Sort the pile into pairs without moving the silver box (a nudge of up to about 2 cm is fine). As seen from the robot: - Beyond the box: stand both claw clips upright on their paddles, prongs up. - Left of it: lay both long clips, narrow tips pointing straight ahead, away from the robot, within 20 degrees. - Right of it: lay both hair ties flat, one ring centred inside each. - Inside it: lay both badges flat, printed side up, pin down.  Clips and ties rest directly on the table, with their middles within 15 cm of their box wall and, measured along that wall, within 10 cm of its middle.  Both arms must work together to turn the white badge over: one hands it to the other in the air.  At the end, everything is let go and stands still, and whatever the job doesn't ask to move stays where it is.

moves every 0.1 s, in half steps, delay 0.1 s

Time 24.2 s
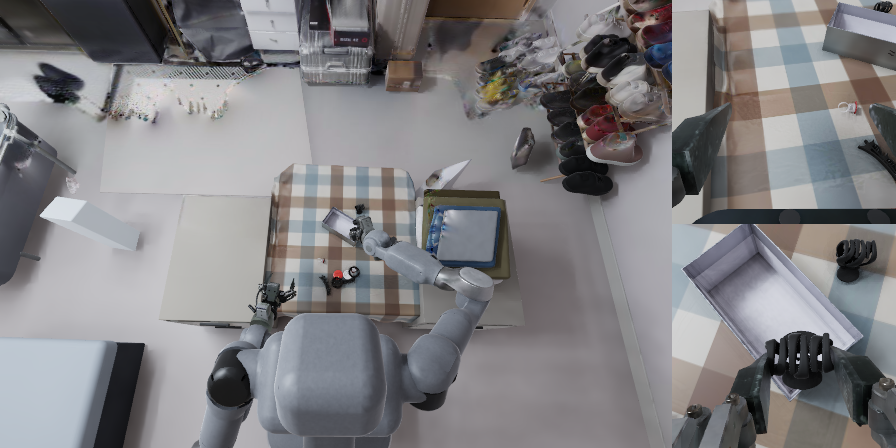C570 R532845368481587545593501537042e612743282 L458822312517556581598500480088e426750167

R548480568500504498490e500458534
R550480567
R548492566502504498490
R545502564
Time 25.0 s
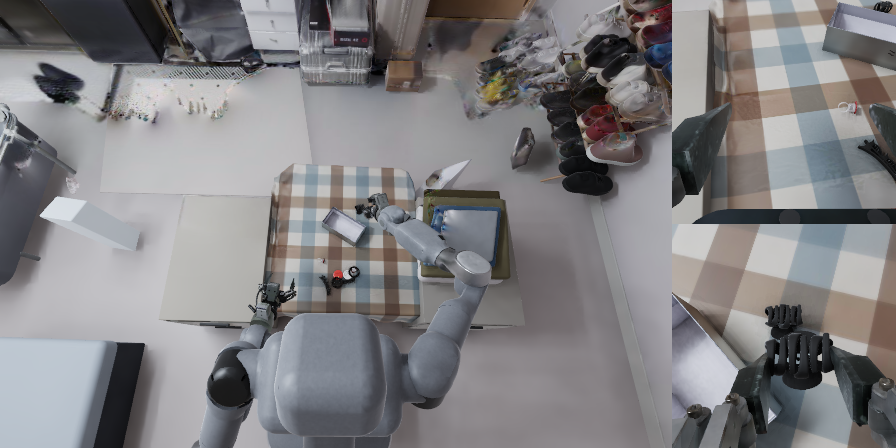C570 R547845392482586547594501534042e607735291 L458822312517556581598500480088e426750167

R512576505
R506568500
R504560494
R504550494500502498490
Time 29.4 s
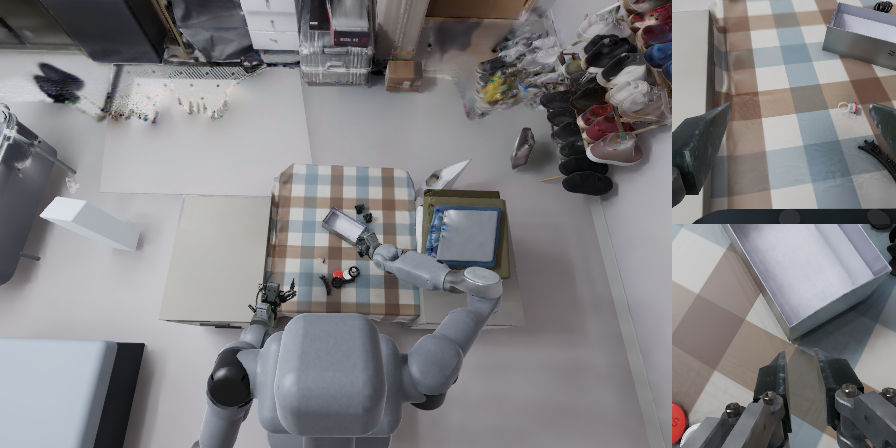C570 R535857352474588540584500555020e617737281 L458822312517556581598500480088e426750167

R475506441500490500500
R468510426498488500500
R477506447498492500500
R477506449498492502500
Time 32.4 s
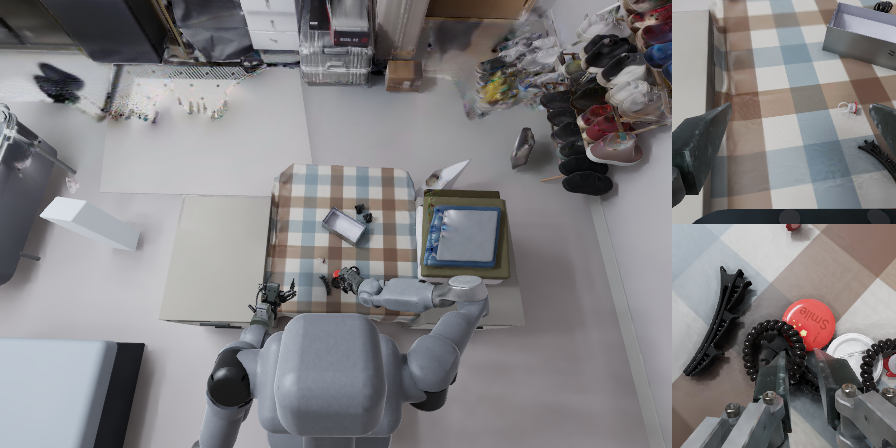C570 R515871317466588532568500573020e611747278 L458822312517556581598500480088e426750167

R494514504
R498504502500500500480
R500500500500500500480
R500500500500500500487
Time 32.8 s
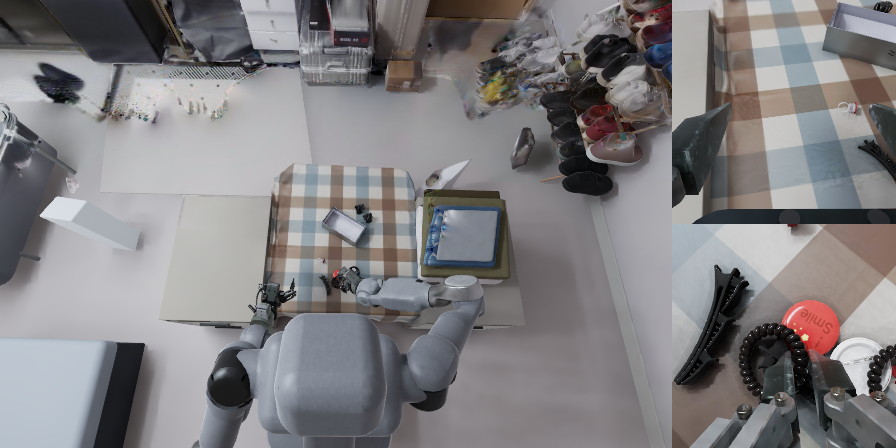C570 R514874317466588532568500573011e609749279 L458822312517556581598500480088e426750167

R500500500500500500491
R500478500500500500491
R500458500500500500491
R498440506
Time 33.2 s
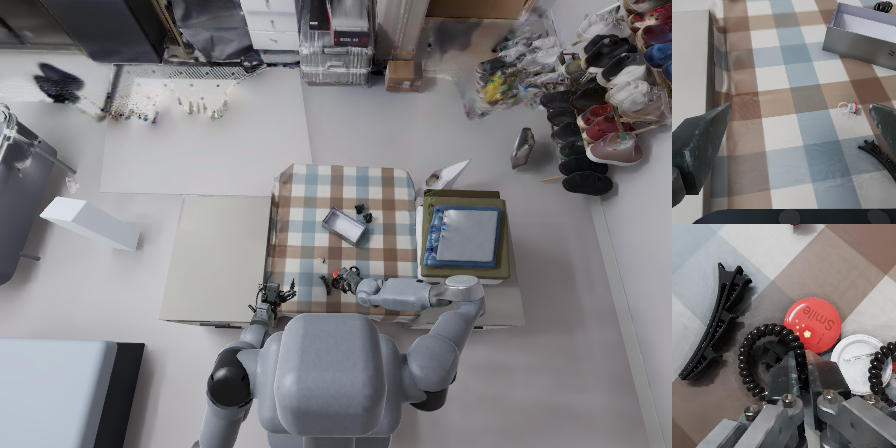C570 R514872316466589531568500573009e610748279 L458822312517556581598500480088e426750167

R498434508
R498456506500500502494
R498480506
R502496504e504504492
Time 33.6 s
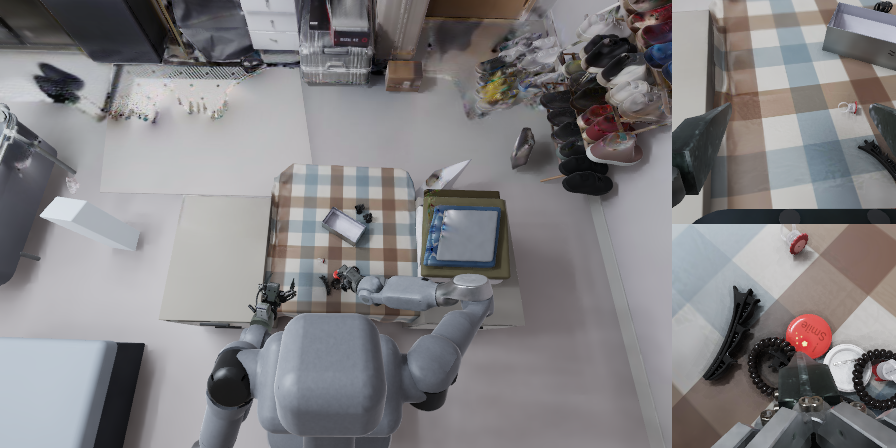C570 R514863317465589531568501573000e614744279 L458822312517556581598500480088e426750167

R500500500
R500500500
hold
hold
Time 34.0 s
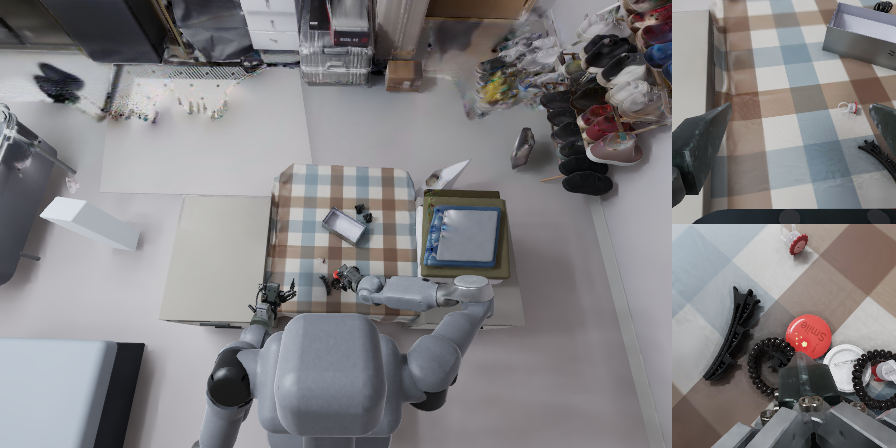C570 R514863317465589531568501573000e614745278 L458822312517556581598500480088e426750167

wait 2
R497508490498492494518
R493516478495482490518
R482524467491474486516
R482528465491472484506
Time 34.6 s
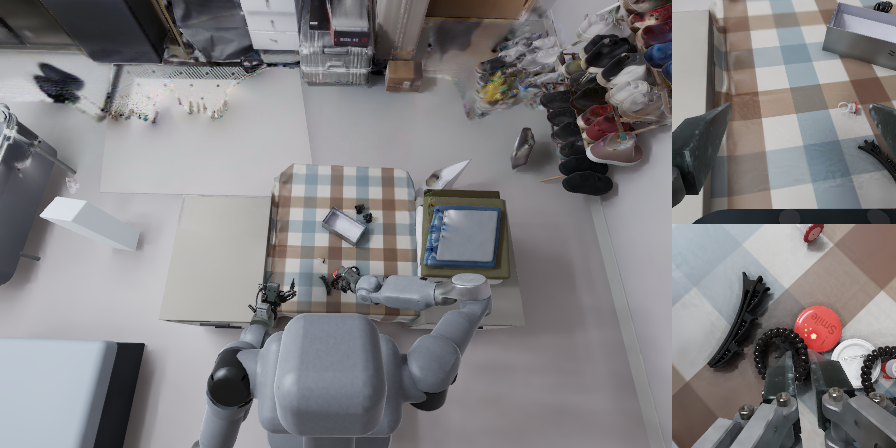C570 R513865314467591525562500579015e612744280 L458822312517556581598500480088e426750167

R485518477493480490500e464488544
R489518485496484492500e464484544
R493520490497484490500
R491520486496484492500
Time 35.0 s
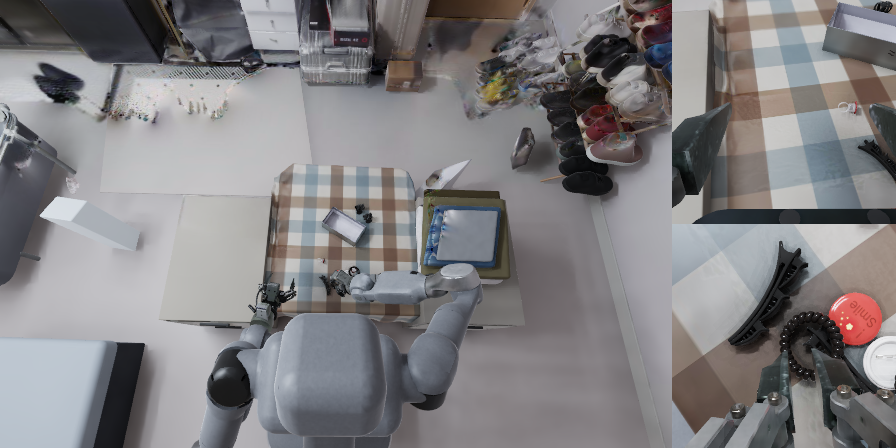C570 R511869309471594516550500587017e605743287 L458822312517556581598500480088e426750167

R494512492498492496500
R498512502e475486527
R496514502e474484529
R498514506
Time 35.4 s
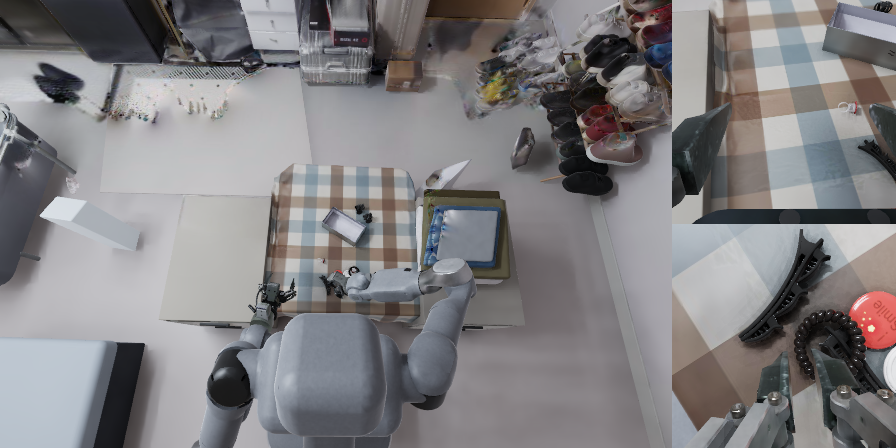C570 R509872307472595513546501589017e600743291 L458822312517556581598500480088e426750167

R498514504
R496516502
R496516498e479496515
R498510496e483492515
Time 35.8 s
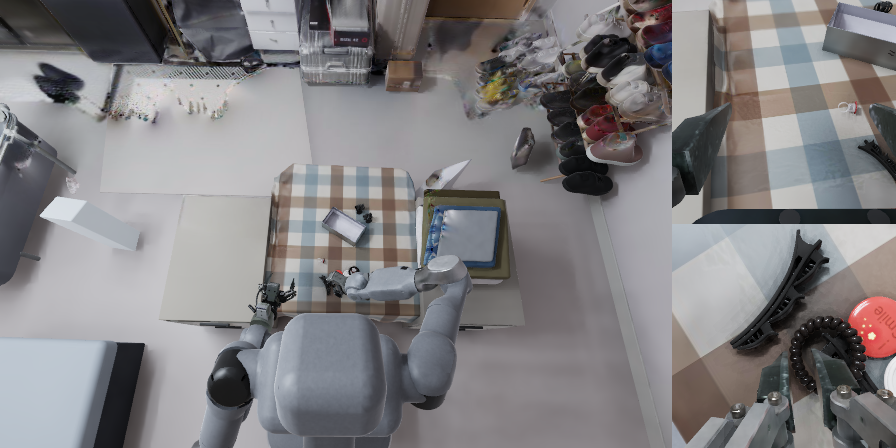C570 R508875308473595514546500589017e597742294 L458822312517556581598500480088e426750167

R502502502
R502500506
hold
hold
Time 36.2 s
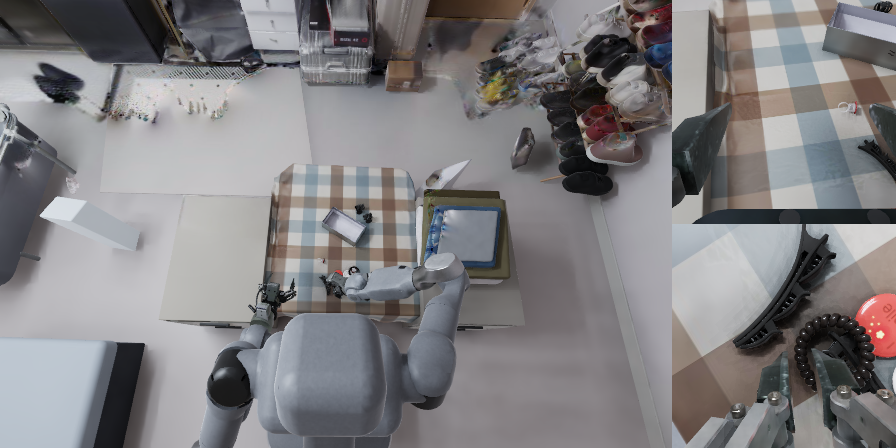C570 R508876307473595514546500589017e595741295 L458822312517556581598500480088e426750167

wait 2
R500500500
R500502500
R500504500
R500504500e489492513
R500504498e487490515
R500502502
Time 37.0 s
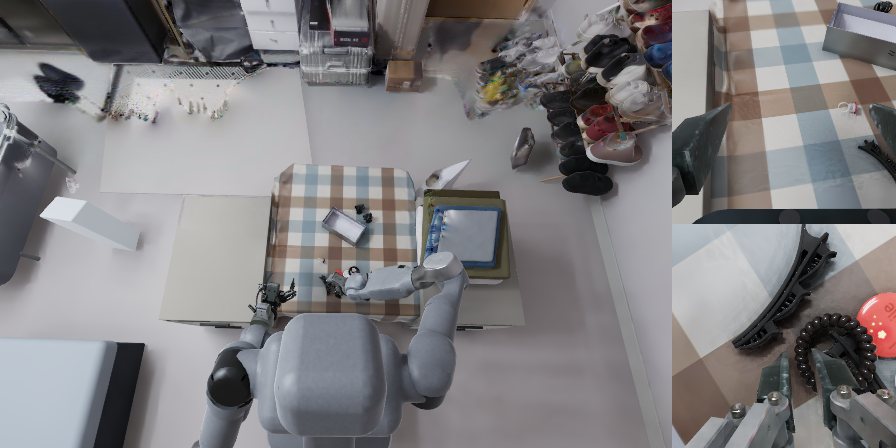C570 R508876307473595513546501589017e595741296 L458822312517556581598500480088e426750167

R502504502
hold
R500504500
hold
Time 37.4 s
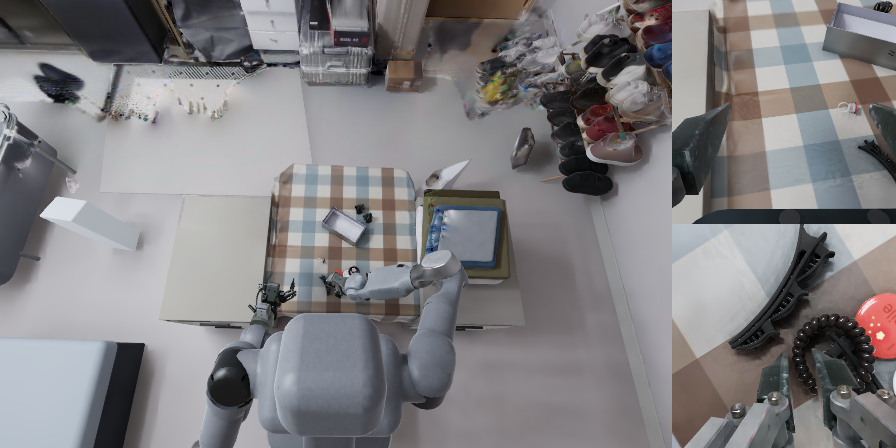C570 R508877308473595514546500589017e593740297 L458822312517556581598500480088e426750167

R500504498e490494509
R500504498e489492511
R500500500
hold
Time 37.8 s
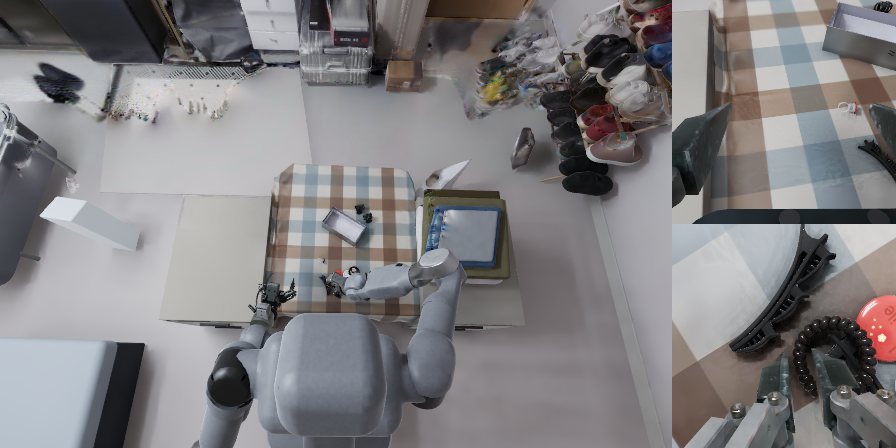C570 R508877308473595514546500589017e592739298 L458822312517556581598500480088e426750167

hold
hold
R500500500500500500482
R500500500500500500482
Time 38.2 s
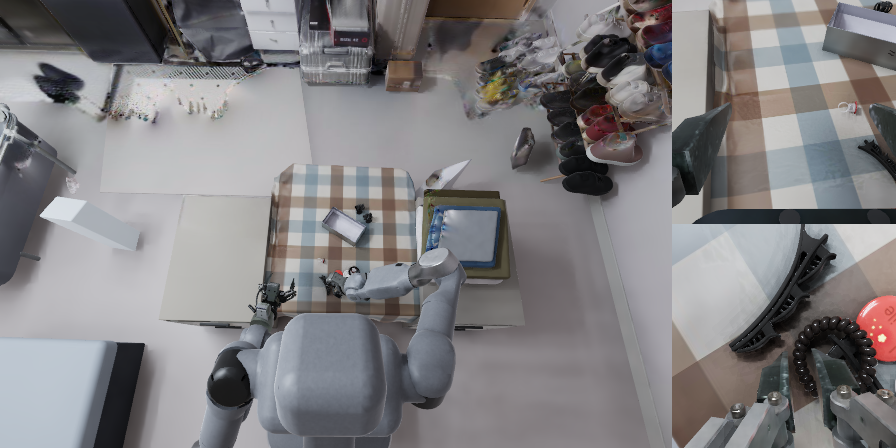C570 R508877308473595514546500589015e592739298 L458822312517556581598500480088e426750167

R500500500500500500489
R500500500500500500492
R500490500500500500492
R500482500500500500492
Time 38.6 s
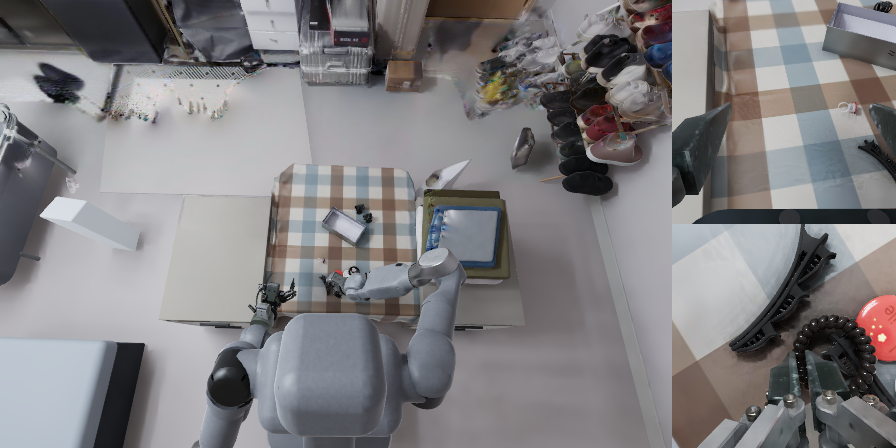C570 R508877308473595514546500589008e592739298 L458822312517556581598500480088e426750167

R500464500
R498452500
R496450502
R496454502
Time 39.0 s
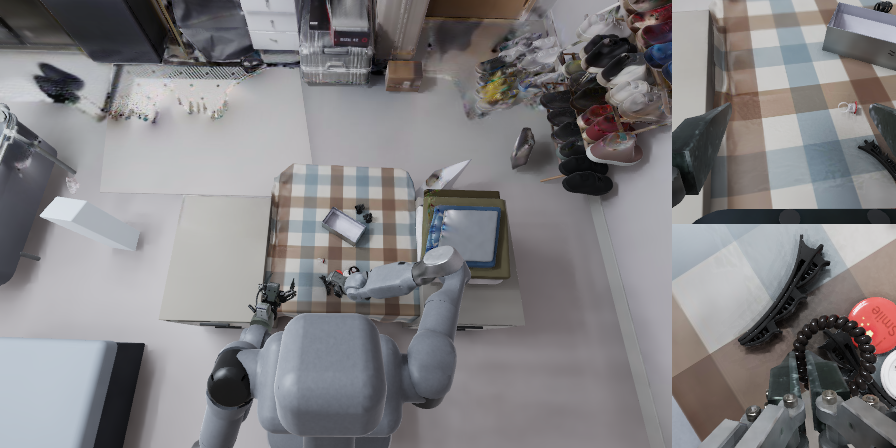C570 R508870307473595514546500589008e594735299 L458822312517556581598500480088e426750167

R498474502e503476510
R496488502e497486510
hold
hold
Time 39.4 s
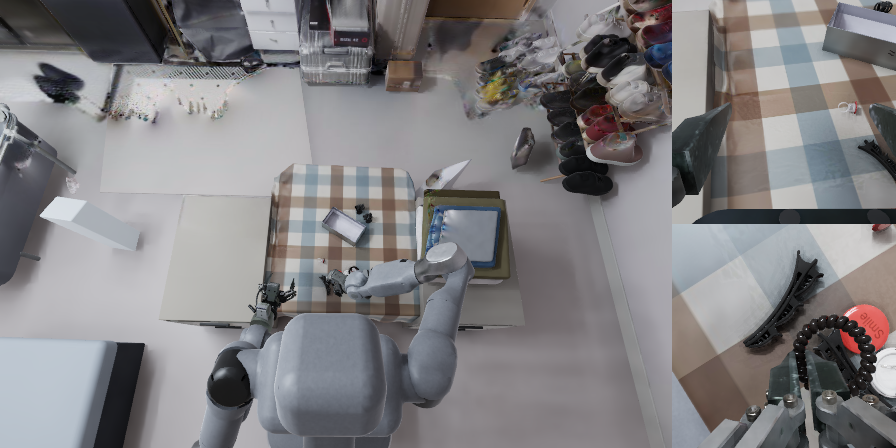C570 R508866308473595514546500589008e596732301 L458822312517556581598500480088e426750167

hold
R517500521498510502492
R534500544494520504492
R550500567494528504492
R550500573496528504492
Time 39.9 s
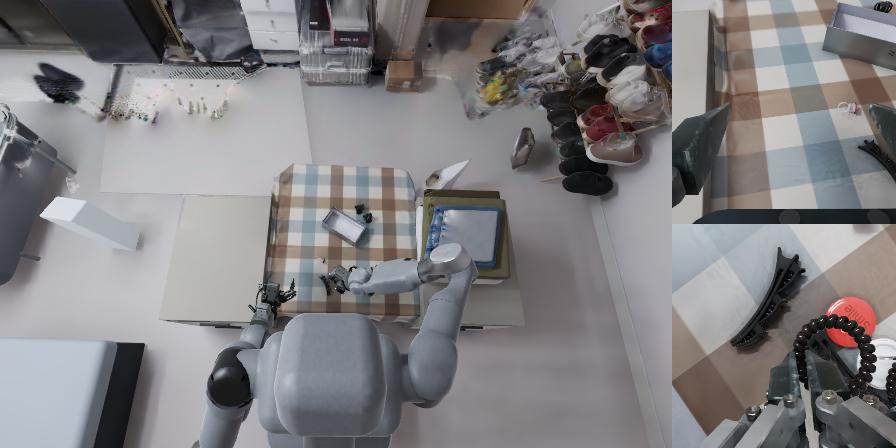C570 R512866312472595513553504585008e598731299 L458822312517556581598500480088e426750167

R550500567496528506492
R550500567496528506492
R552500567496528504492
R550500565496528504492
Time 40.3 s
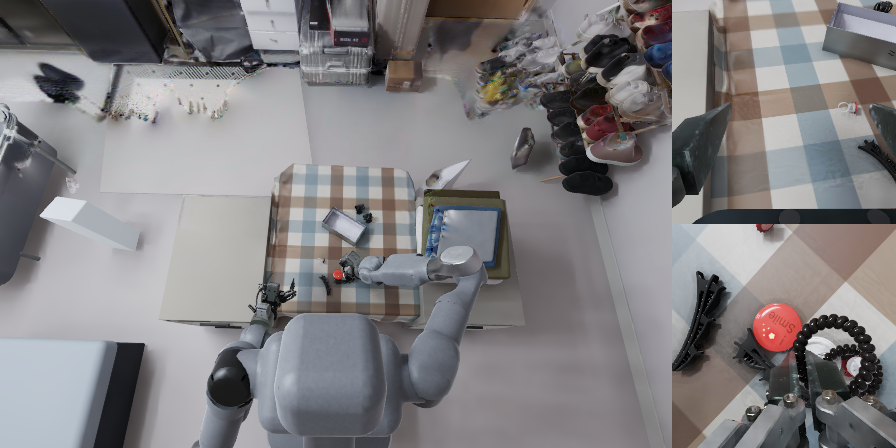C570 R521866324471595515568509573008e604729297 L458822312517556581598500480088e426750167

R550500565494528504492
R550502565494526504492
R552502565496526504492
R553502563496528504492
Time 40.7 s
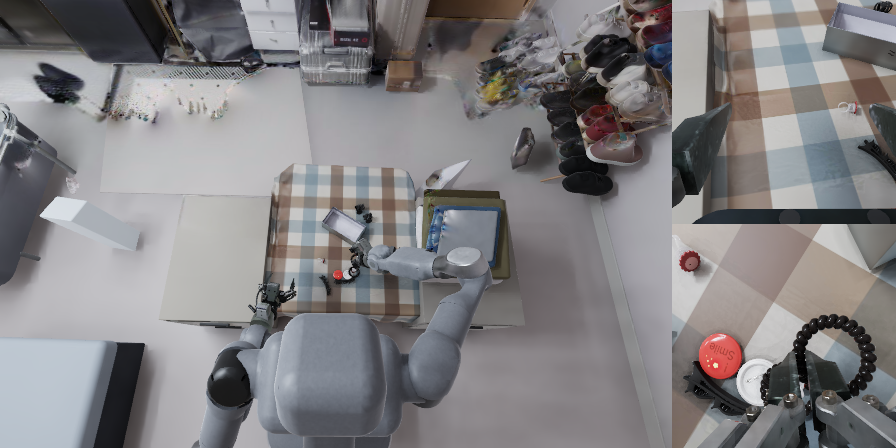C570 R530866336471594516580514558008e607729295 L458822312517556581598500480088e426750167

R553502561494528504492
R551502563494528504492
R552504565496526504492
R551506563496522504492
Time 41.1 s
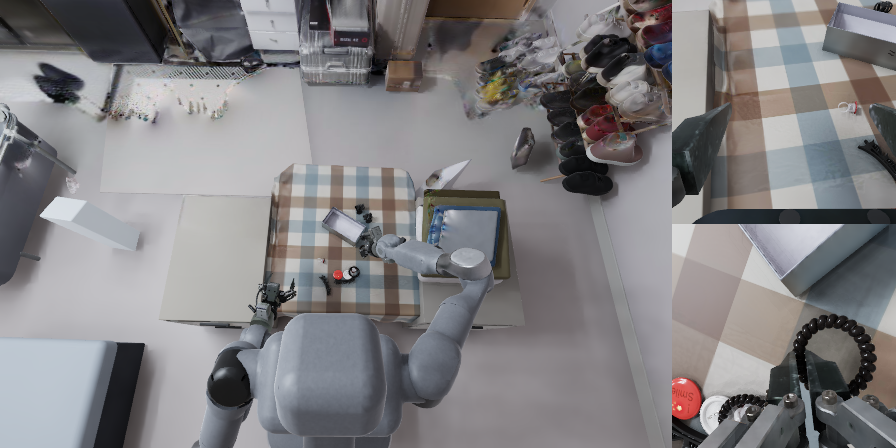C570 R539866348471594518589519542008e608729294 L458822312517556581598500480088e426750167

R551506559496520502492
R536504544498514502492
R526512535496520504492
R523522527492526504492
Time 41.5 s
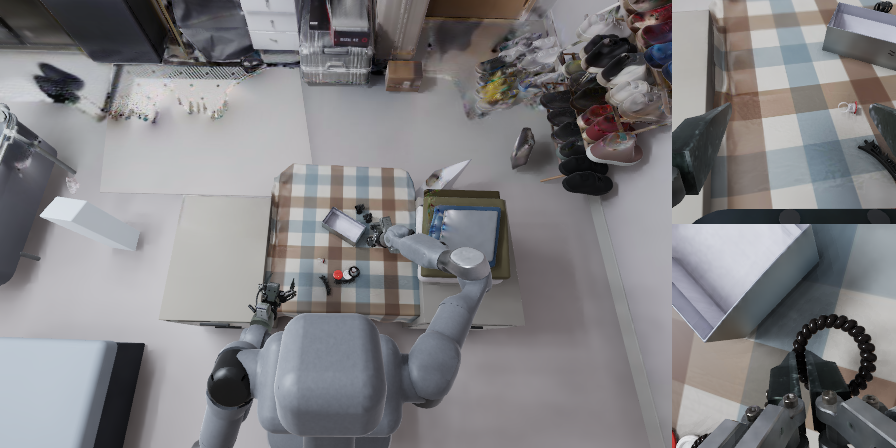C570 R547866359471594520593523529008e607730294 L458822312517556581598500480088e426750167

R523522525494526504492
R513524515498514502492
R506526504
R500524498500502500492
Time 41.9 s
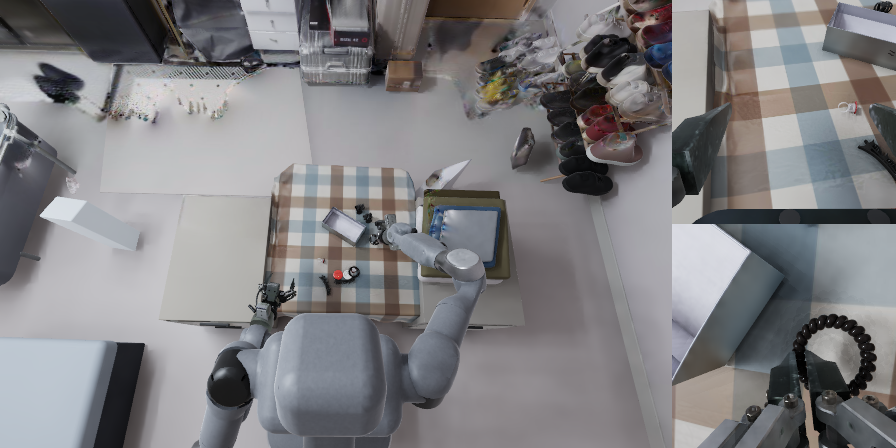C570 R550870363472594520595525516008e605734294 L458822312517556581598500480088e426750167

R502520498
R502518498e486504509
R500516500498502502492e484502509
R504516500
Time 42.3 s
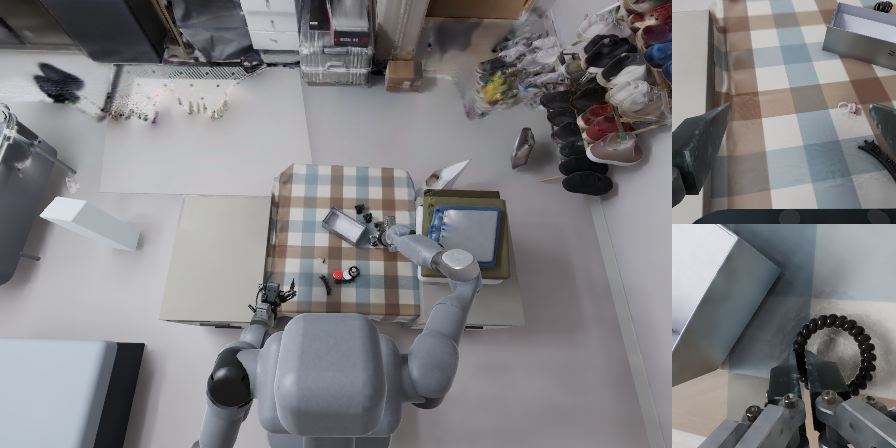C570 R549874362471594520595526515008e603736294 L458822312517556581598500480088e426750167

R504512504
R502510498500502500514
R502506496500502500511
R502504496500500500509
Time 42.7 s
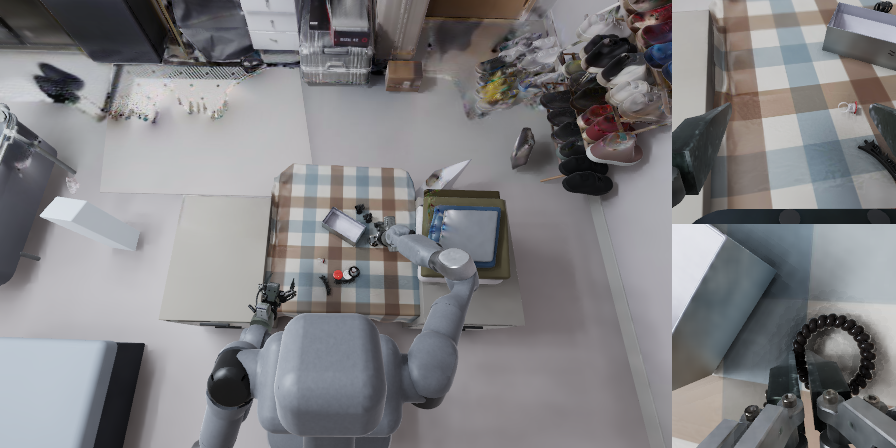C570 R550876363471594521595526514013e601737295 L458822312517556581598500480088e426750167

hold
hold
hold
hold
hold
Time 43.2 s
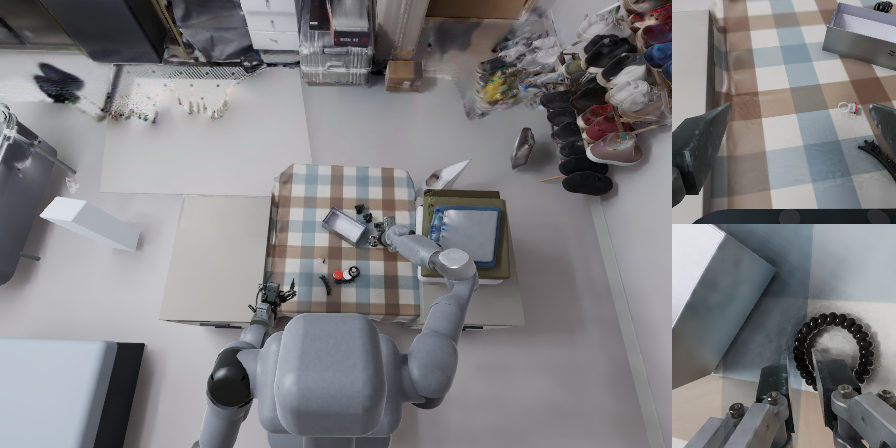C570 R550876363471594521595526514018e601737295 L458822312517556581598500480088e426750167

hold
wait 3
R508474498500504498500
R514448493500508496500
R499442480502520492500
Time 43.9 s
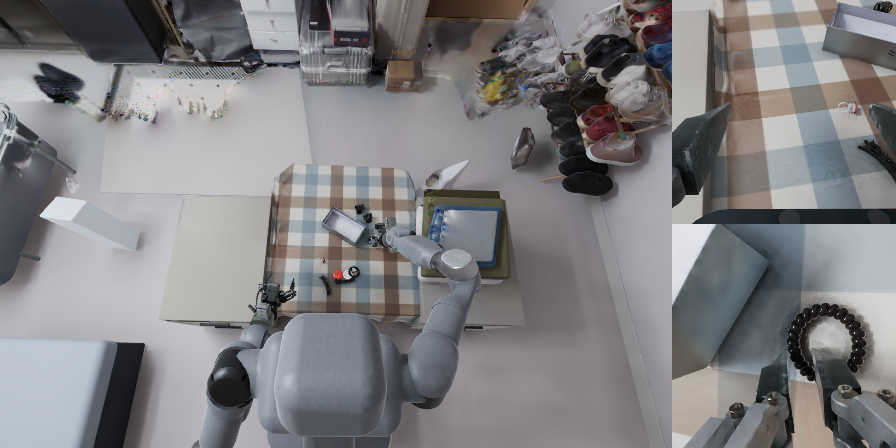C570 R552874361473594521596525512018e603735294 L458822312517556581598500480088e426750167

R480452465501530490500
R457470436500524494500
R454480430500518496500
R458488424498516496500
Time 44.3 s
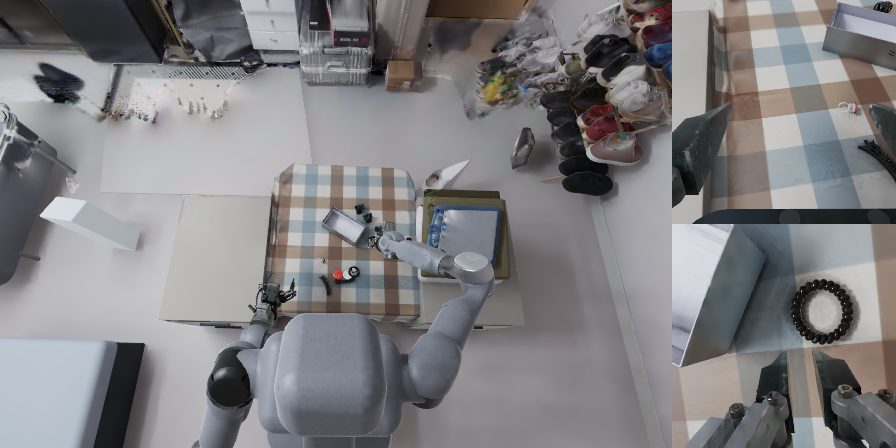C570 R550866355485595526598517494018e610732291 L458822312517556581598500480088e426750167

R458490426498518494500
R460490428500520492500e501530480
R458492430500520492500e495536482
R454494426498518496500
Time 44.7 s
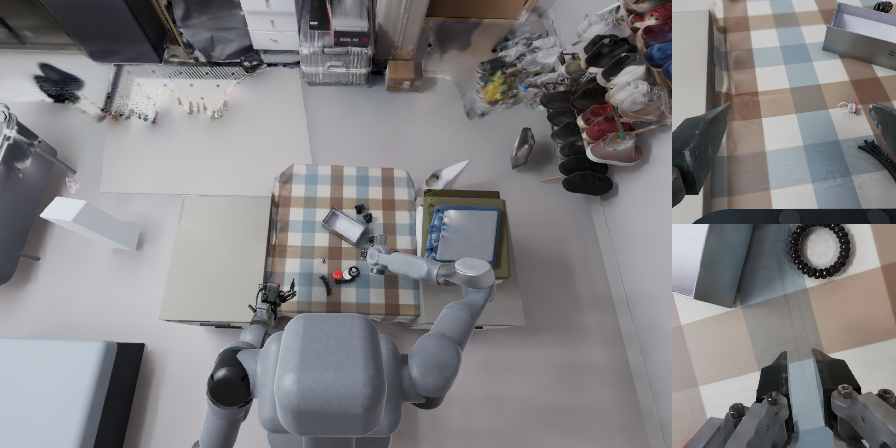C570 R544864342495596528597511480018e611735288 L458822312517556581598500480088e426750167

R456492428498518496500
R460492434498516496500
R469496454498508498500
R476500463500510496500
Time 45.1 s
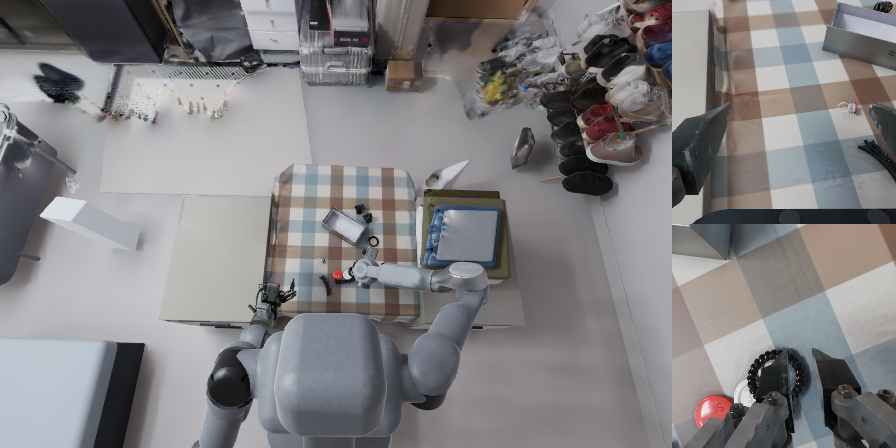C570 R538863329502596528594507468018e609740287 L458822312517556581598500480088e426750167

R482502469500514494500
R474504463500510496500e480530493
R481504473500510498500e483526491
R485504473498508498500
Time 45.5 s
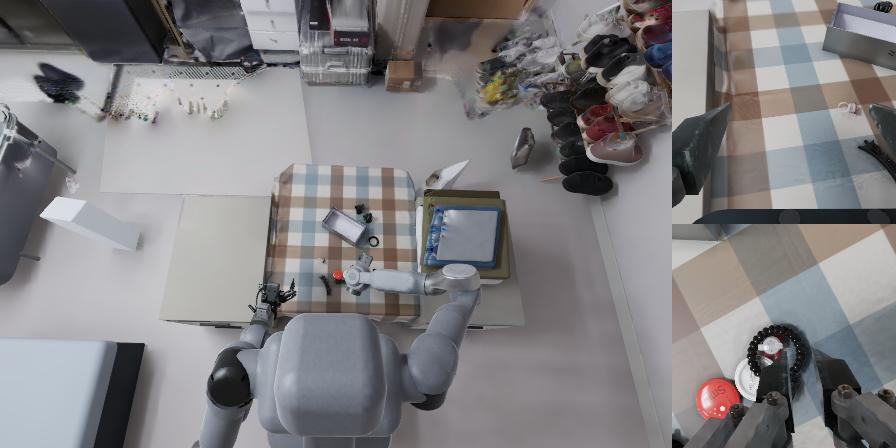C570 R535863324508596528591504460018e605744286 L458822312517556581598500480088e426750167

R487502483498506498500
R489506491500506498500
R496512496500508496500
R500514498500508496500
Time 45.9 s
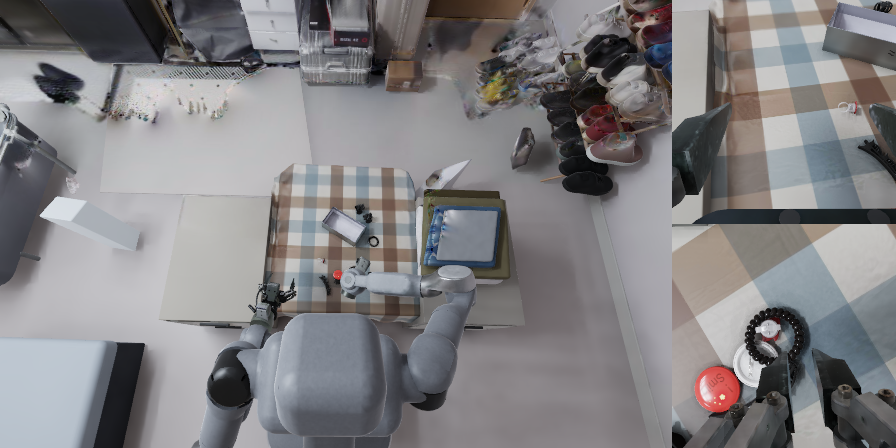C570 R534865321511596527589502455018e603747286 L458822312517556581598500480088e426750167

R498514500500508496500
R498510498500506498500
R496504498
hold
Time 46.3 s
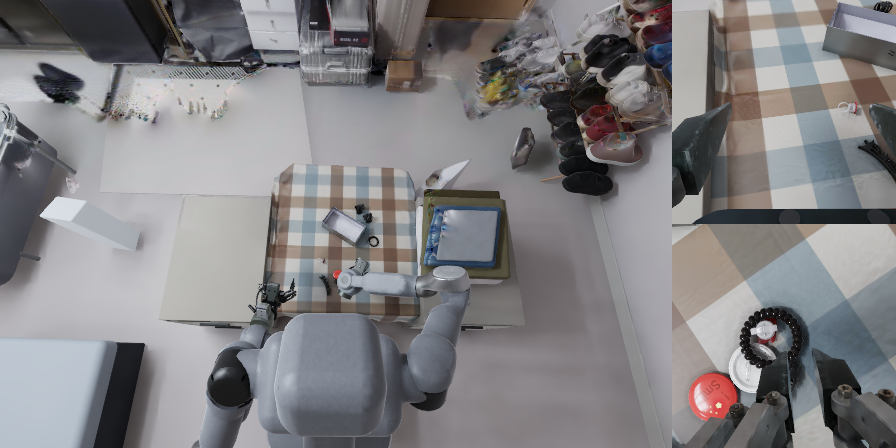C570 R534867321514595527587501451018e600749286 L458822312517556581598500480088e426750167

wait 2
R502518506
R507538512
R511548513
R511546511
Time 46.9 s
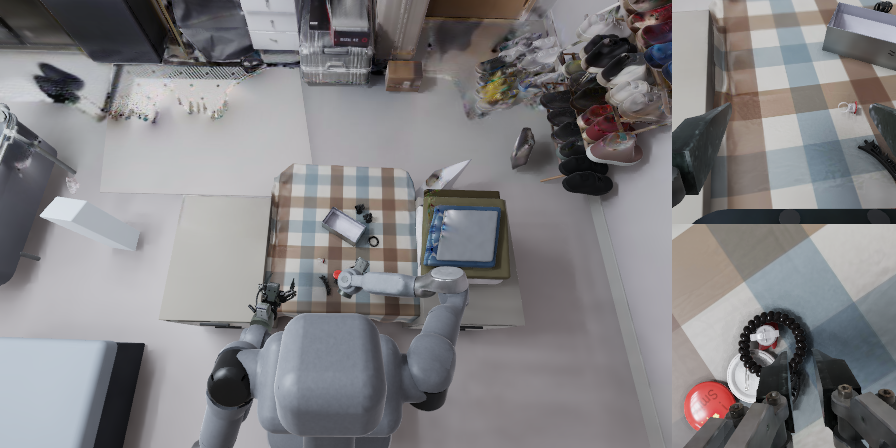C570 R534871322514595527587501451018e599751286 L458822312517556581598500480088e426750167

R506532508
R504520504
R500508502500500500482
R500502500500500500482
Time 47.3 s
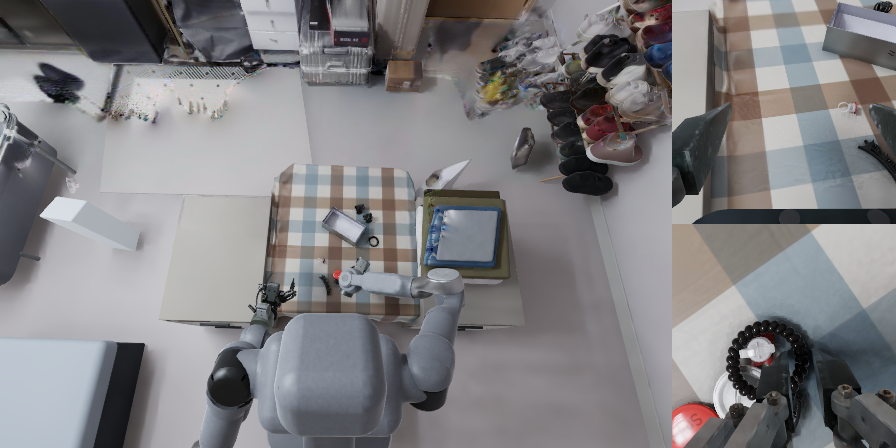C570 R535877324515595527587501451015e597753285 L458822312517556581598500480088e426750167

R498500500500500500488
R498500500500500500491
R500480508500500500491
R503460516500500500491
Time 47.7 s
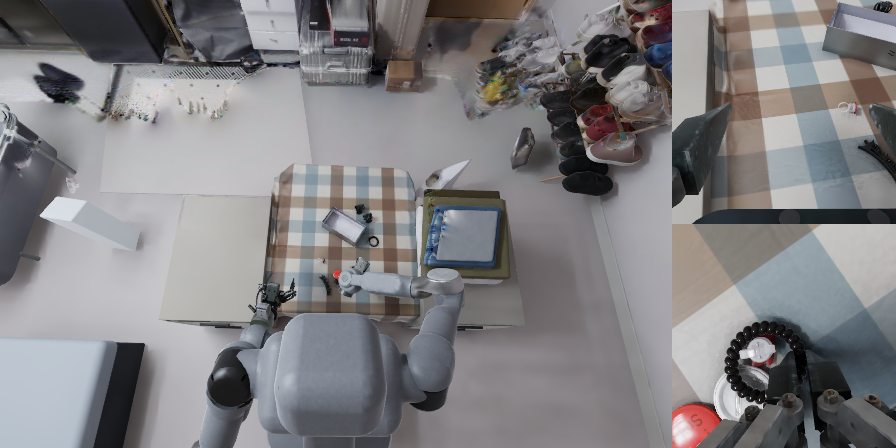C570 R535877324515595527587501451009e597753285 L458822312517556581598500480088e426750167

R501442520e524480501
R499434516e526480499
R496458506
R496484506
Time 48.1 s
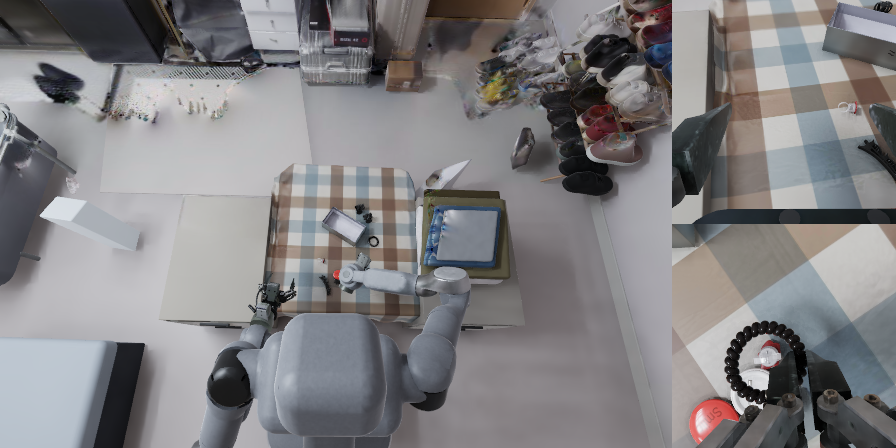C570 R536867326515595527587500450009e600750285 L458822312517556581598500480088e426750167

hold
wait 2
R517498523500500496491
R534500542502502492491
R545500562503504490491
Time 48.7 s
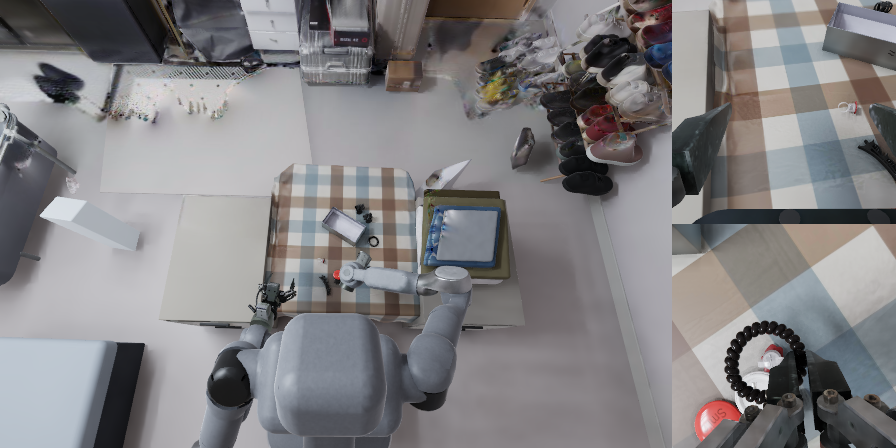C570 R537866328516595527587499451009e601749286 L458822312517556581598500480088e426750167

R545502562502502492491
R545502562502502492491
R541510556503504490491
R528518545503504488491
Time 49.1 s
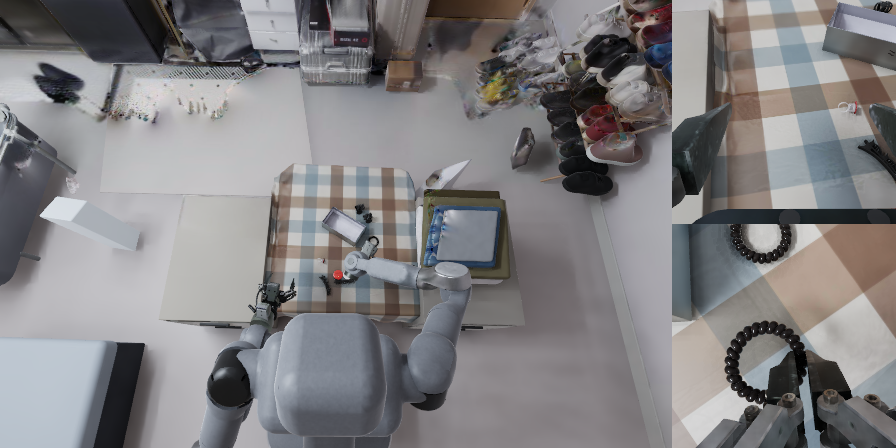C570 R547867339522594527586494449009e599748288 L458822312517556581598500480088e426750167

R520522533503504488491e468520504
R519520525501502490491e474518499
R511516509
R504514504
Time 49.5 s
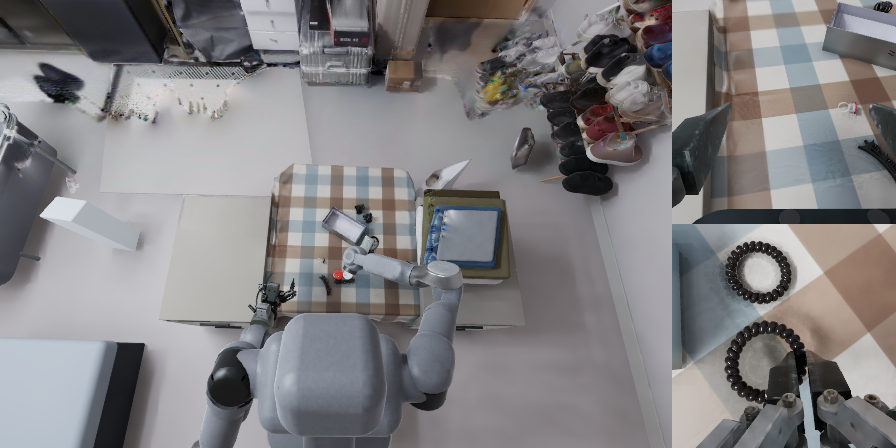C570 R551871346530591528584489447009e594750289 L458822312517556581598500480088e426750167

R498516500
R498520498
R498518498
R500518498
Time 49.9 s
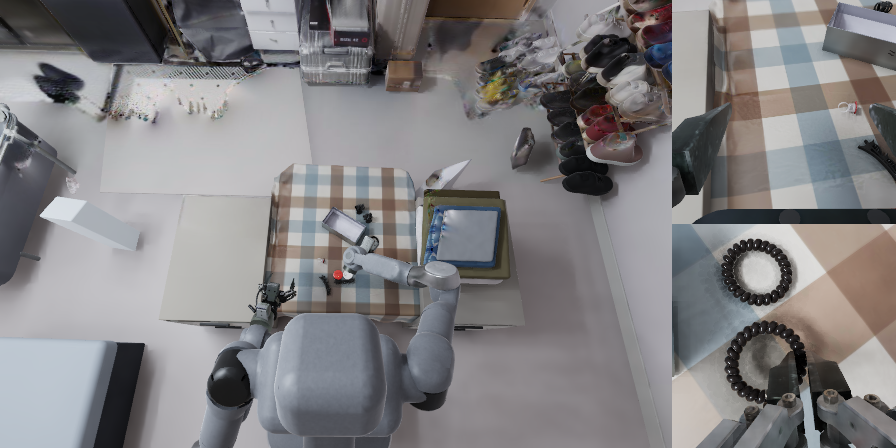C570 R551874346530591528584489447009e593751289 L458822312517556581598500480088e426750167

R500518498
R500516496
R498510496500500498514
R498504496500500500511
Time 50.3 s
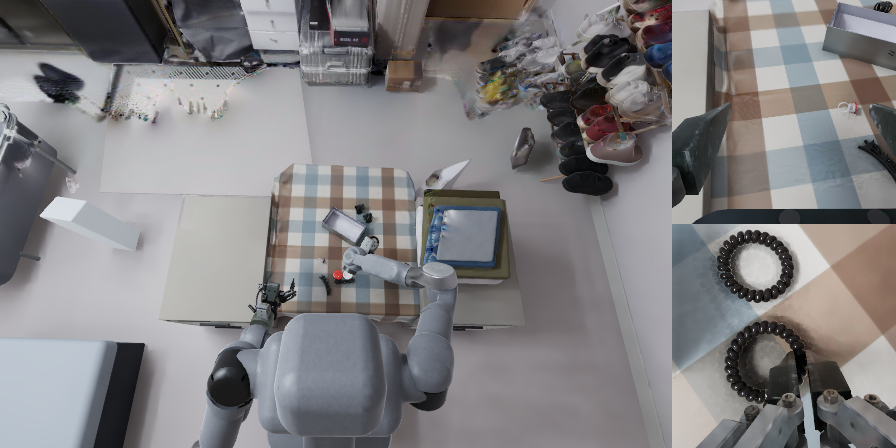C570 R551876346530591528584489447010e591753289 L458822312517556581598500480088e426750167

R498502498500500500509
hold
hold
hold
